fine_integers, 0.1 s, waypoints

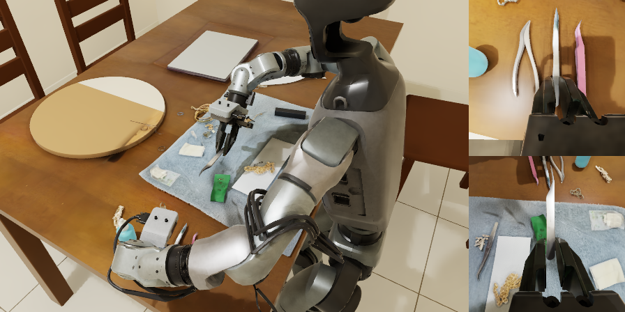R 252 26 90, -4 68 -73, 100 5 -2, 10. L 228 276 5, 12 -54 -83, -97 -22 1, 7. Camera -87 554 661, 37 -63 -68, -87 -50 0
25231,2616,8967,-17374,-18112,-6636,992,22780,27570,488,21179,-16833,6307,737

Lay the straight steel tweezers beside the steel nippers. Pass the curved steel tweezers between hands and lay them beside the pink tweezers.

25501,2721,8867,-17569,-18159,-6575,0,22435,28053,213,21324,-16880,6044,2144
